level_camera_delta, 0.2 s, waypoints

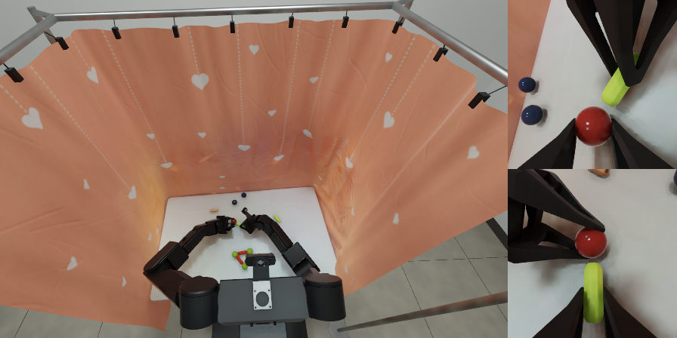R -76 1219 556, -71 68 19, 50 30 81, 17. L -134 1221 582, 66 56 50, 13 56 -81, 33. Camera 1252, 0 78 63, 100 1 0

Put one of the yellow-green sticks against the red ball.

R495498501500501500486 L500500500500500500493
